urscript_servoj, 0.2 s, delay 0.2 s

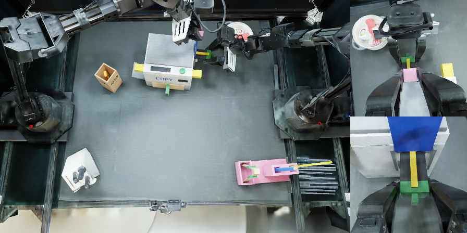R joints -49 4 51 108 36 -138, 207 -124 79, 9 82 -56, 99 -10 0, 36. L joints 28 26 -22 -25 55 42, 212 -88 212, -8 -64 -76, -99 12 0, 18. Camera -236 -4 906, 25 0 -97, -1 -100 0
servoj([-0.8540, 0.0658, 0.8840, 1.8906, 0.6256, -2.4148]) # right
rq_move(100) # right
servoj([0.4892, 0.4478, -0.3919, -0.4402, 0.9514, 0.7391]) # left
rq_move(179) # left

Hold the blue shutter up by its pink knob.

servoj([-0.8212, 0.0943, 0.8496, 1.9314, 0.6030, -2.4159]) # right
rq_move(255) # right
rq_move(255) # left
